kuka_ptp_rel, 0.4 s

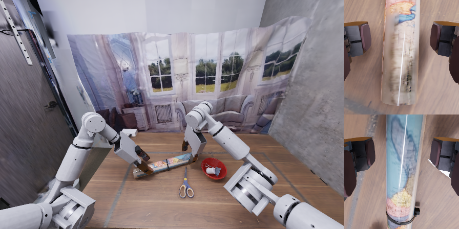R joints 162 -107 49 59 30 -107 -62, 654 -125 67, 26 9 -96, -91 -31 -28, 91. L joints -127 -96 112 -103 -34 114 25, 577 139 71, 17 -47 -87, -95 -32 -1, 96. Torso joints 342. Base. Camera 49 -3 717, 89 -2 -46, -2 -100 0

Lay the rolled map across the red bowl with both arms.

R: PTP_REL {A1 -0.68, A2 0.87, A3 -1.90, A4 -1.23, A5 0.84, A6 2.52, A7 0.24}
R: GRIP(95.8)
L: PTP_REL {A1 1.92, A2 1.46, A3 1.41, A4 0.26, A5 -0.08, A6 -2.89, A7 0.34}
L: GRIP(95.6)
